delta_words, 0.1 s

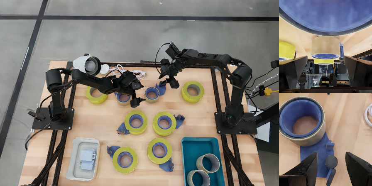R 128 964 524, -55 81 -18, -29 1 96, 35. L 19 973 446, 75 65 10, -13 0 99, 79. Camera 1040, 0 91 42, 100 0 0

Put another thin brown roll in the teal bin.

R right 1 down 1 away 2 tipaway 0 open 1 L right 0 tipaway 1 open 1
